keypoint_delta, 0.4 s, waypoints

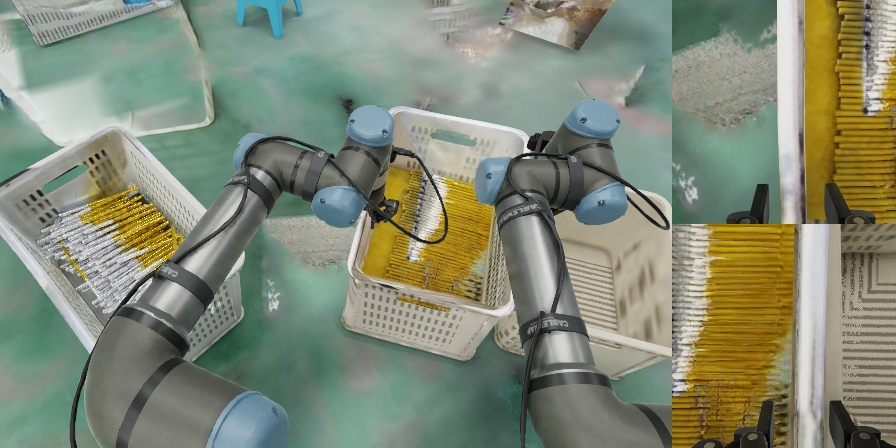R 421 836 576, 0 100 9, 97 3 -25, 40. L 81 844 561, 5 99 9, 97 -3 -24, 40. Camera 1143, 2 84 55, 100 -3 0

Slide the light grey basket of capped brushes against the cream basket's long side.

R501469500505500499496500501 L498462501504499499496499502
